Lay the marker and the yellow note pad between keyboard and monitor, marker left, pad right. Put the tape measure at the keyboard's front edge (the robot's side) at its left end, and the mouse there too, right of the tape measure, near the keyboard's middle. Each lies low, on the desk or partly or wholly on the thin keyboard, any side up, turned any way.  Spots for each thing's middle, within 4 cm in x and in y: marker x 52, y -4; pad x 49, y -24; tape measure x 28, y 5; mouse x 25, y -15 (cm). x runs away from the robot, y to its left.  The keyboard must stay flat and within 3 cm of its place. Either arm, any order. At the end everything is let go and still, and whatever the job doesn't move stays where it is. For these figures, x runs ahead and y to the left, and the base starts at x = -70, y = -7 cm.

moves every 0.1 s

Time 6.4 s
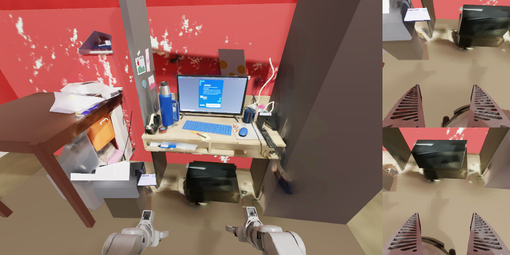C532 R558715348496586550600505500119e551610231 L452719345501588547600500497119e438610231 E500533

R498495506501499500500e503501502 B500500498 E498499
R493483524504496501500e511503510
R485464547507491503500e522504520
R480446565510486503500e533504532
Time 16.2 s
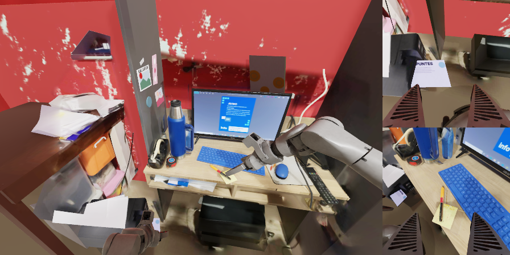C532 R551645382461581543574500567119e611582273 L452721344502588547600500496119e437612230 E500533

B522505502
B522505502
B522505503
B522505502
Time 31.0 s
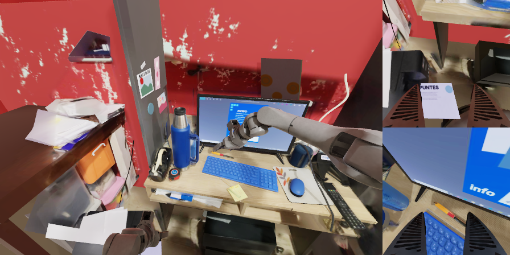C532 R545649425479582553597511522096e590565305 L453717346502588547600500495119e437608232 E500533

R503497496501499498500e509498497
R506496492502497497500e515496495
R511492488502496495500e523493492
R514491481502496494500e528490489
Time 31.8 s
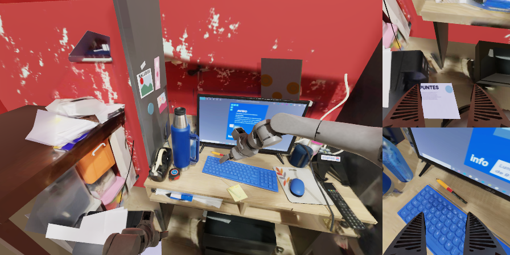C532 R552649401483585549594499533096e610559294 L453717346502588547600500495119e437608232 E500533

R513504440497497496500e534485472
R512505437495498497500e530486472
R509503438495498498500e526487472
R507502441496498498500e522488473
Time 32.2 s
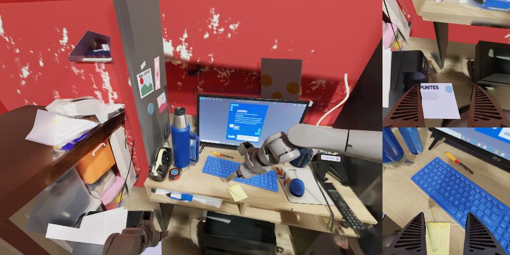C532 R555653375485590542593499537096e621554283 L453717346502588547600500495119e437608232 E500533

R504501449496499499500e517490476
R501499462497500500500e512493482
R501499478e507495489
R501498492e503498495
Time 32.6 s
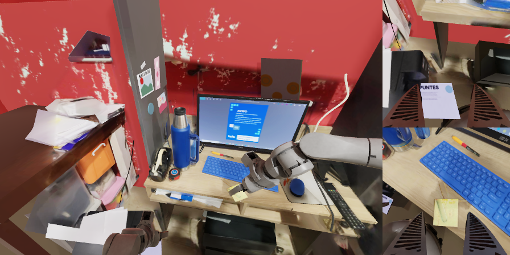C532 R555654361485591538593500538096e625552276 L453717346502588547600500495119e437608232 E500533

R501497500
R500498501
hold
hold
hold
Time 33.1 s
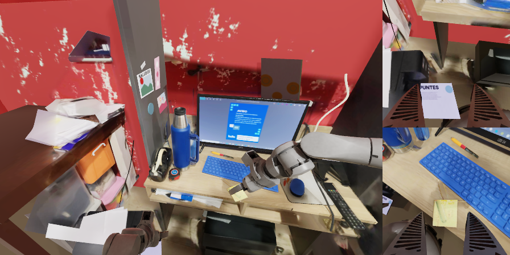C532 R555653361485591538593500537096e625552276 L453717346502588547600500495119e437608232 E500533

hold
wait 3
R499506502
R498511504
R499515506
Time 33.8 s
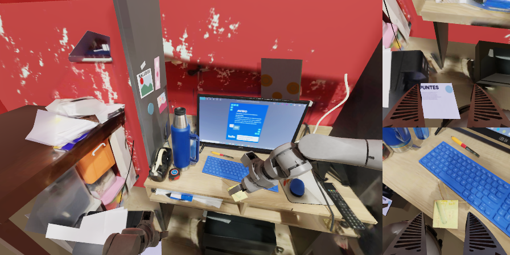C532 R555655362485591539593500537096e625553276 L453717346502588547600500495119e437608232 E500533

R499516505
R498515504
R498513504
R499508503
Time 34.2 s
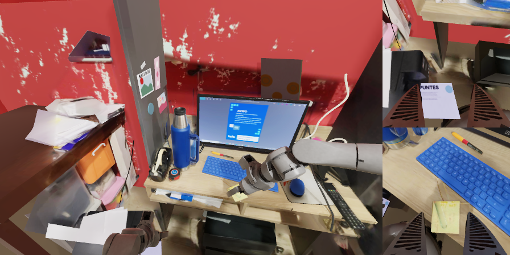C532 R554660364485591538593500537096e623555278 L453717346502588547600500495119e437608232 E500533

R500506502
R500506503
R500506502
R500504502
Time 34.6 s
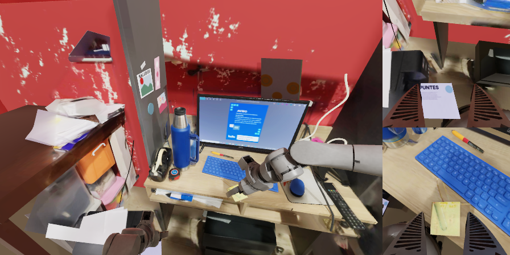C532 R554662364485591538593500537096e622555279 L453717346502588547600500495119e437608232 E500533

R500503501500499500495
R500502501500499500495
R501501500500500499492
R501501500500500499492
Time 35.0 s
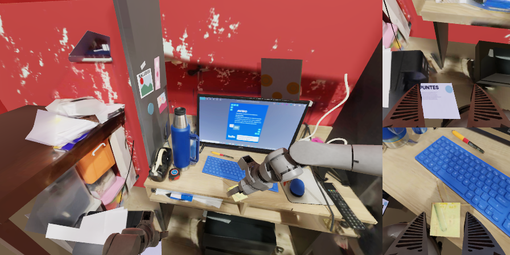C532 R554662365485591539593500537089e622556279 L453717346502588547600500495119e437608232 E500533

R501502500500500500492
R501501500500500500492
R501501500500500500492
R501501499499500500492
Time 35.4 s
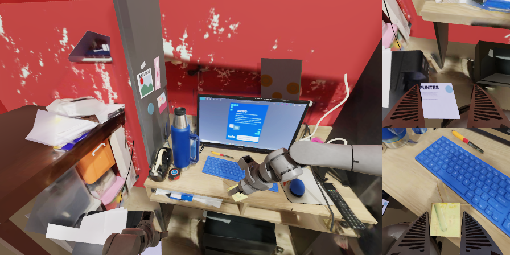C532 R554662365485591539593500537076e622556279 L453717346502588547600500495119e437608232 E500533

R501501499499499500492
R501501499500499500492
R500501498500499500492
R499501498500500500492
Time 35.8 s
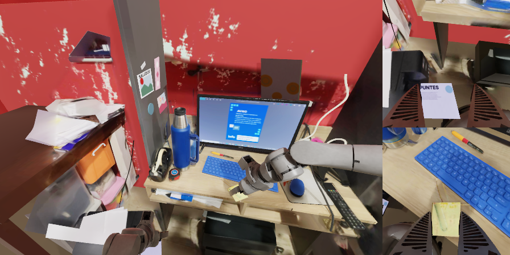C532 R553663366484591538592500539064e623556281 L452718345501588547600500497119e439609231 E500533

R499501499500500500492
R499501499499500500492
R500501499499500500495
R500501499500500500506
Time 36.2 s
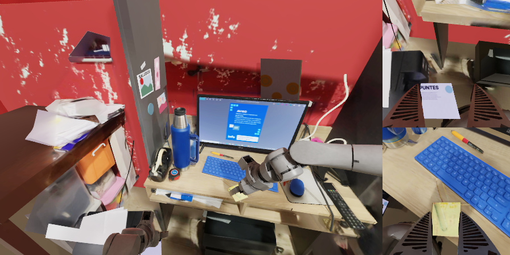C532 R553663366484591538592500539063e623556282 L452718345501588547600500497119e439609231 E500533

R500495499
R500489499
R501486501
R502484507
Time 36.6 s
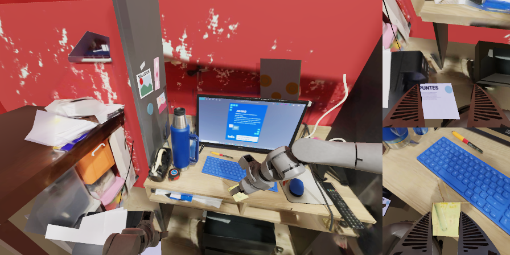C532 R552660365483591537592501539063e624555281 L452718345501588547600500497119e439609231 E500533

R504483509
R505483510
R504487508
R502493506
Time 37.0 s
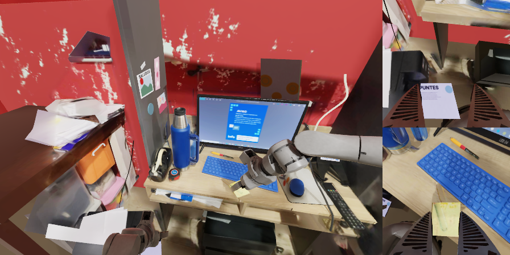C532 R553656366484591538592500539063e624553282 L452718345501588547600500497119e439609231 E500533

R501496504
R501497504
R501497504
R500496503
R500498502
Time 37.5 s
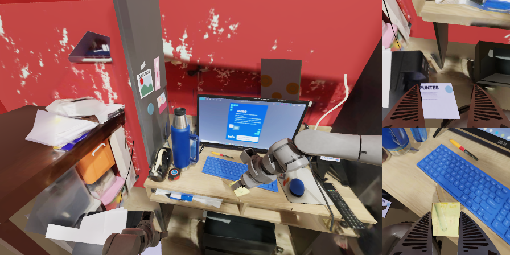C532 R554655367484591538592500539063e624553282 L452718345501588547600500497119e439609231 E500533

hold
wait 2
R503500504e499500503
R509502514500503499500e496501507
R518503527500508498500e492503512
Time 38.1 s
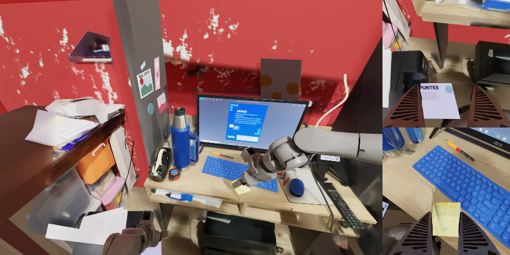C532 R556655371486591539593499536063e623553283 L452718345501588547600500497119e439609231 E500533

R525504537500511498500e489504516
R531506544500514498500e486504519
R536506548500516499500e483505521
R537502552501518499500e481505522
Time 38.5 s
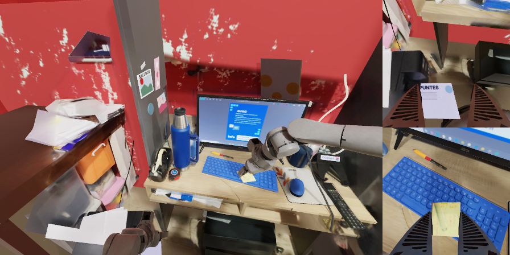C532 R570656389496591540599497516063e618555290 L452718345501588547600500497119e439609231 E500533

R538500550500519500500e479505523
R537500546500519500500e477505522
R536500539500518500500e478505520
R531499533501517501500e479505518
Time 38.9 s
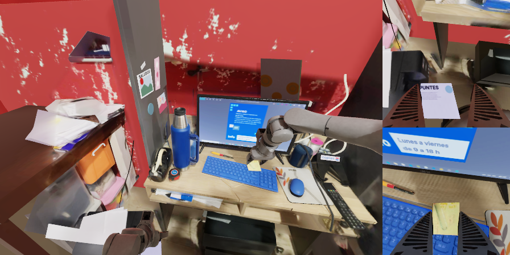C532 R586655406506591541599498490059e609556299 L453718345501588547600500497119e439609231 E500533

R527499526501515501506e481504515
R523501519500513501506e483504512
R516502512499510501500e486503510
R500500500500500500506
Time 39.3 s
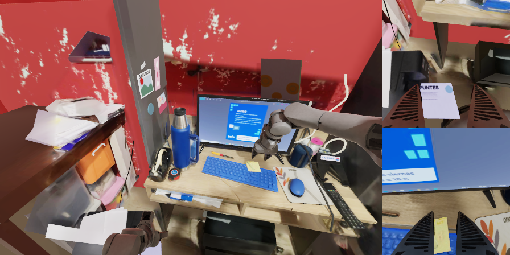C532 R593654413511591540597500475053e603557303 L453718345501588547600500497119e439609231 E500533

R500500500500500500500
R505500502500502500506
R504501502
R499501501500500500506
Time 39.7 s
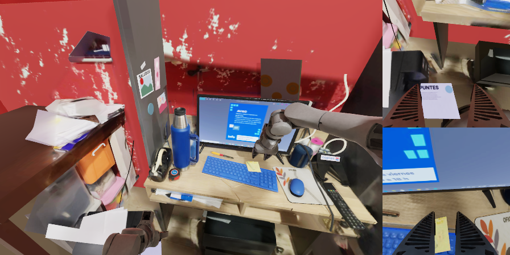C532 R594654414511591540597500475048e604557303 L453718345501588547600500497119e439609231 E500533

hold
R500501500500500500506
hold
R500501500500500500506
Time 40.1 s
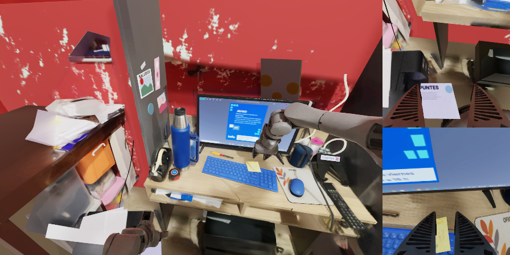C532 R594654414511591540597500474043e604557303 L453718345501588547600500497119e439609231 E500533

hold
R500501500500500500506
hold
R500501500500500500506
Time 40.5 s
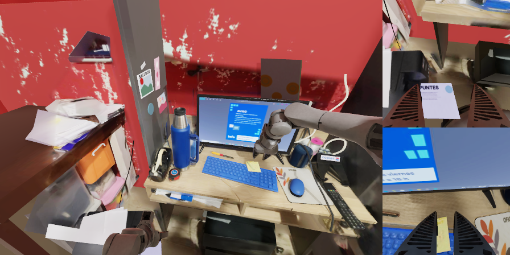C532 R594654414511591540597500474038e604557303 L453718345501588547600500497119e439609231 E500533

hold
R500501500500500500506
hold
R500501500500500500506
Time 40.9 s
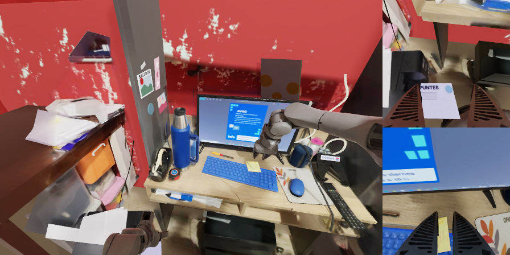C532 R594654414511591540597500474033e604557303 L453718345501588547600500497119e439609231 E500533

hold
R500501500500500500506
hold
R500501500500500500506
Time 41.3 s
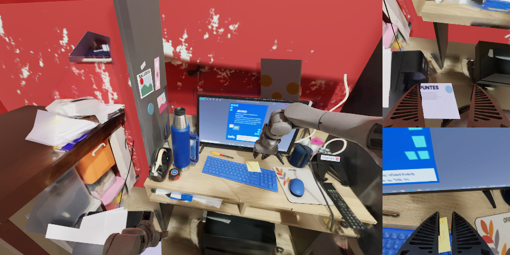C532 R594654414511591540597500474028e604557303 L453718345501588547600500497119e439609231 E500533

hold
R500501500500500500506
hold
R500501500499500500506
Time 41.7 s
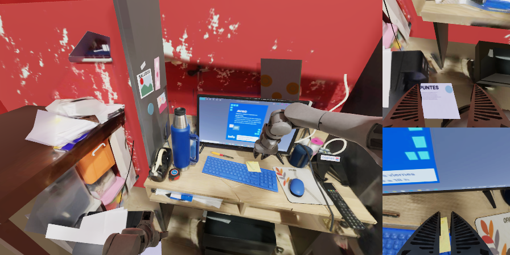C532 R594654414511591540597500474024e604557303 L453718345501588547600500497119e439609231 E500533

hold
R500500499500500500506
R500500500
R501500500500500500506
